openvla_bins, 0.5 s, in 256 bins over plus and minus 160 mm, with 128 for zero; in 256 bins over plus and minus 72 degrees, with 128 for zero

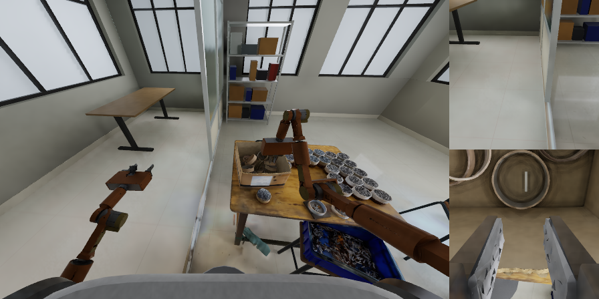R 278 67 733, 0 77 64, 100 -2 3, 18. L -446 94 692, 2 -50 86, 100 2 -1, 84. Base. Camera 719, 0 -77 -64

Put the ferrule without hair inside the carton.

done
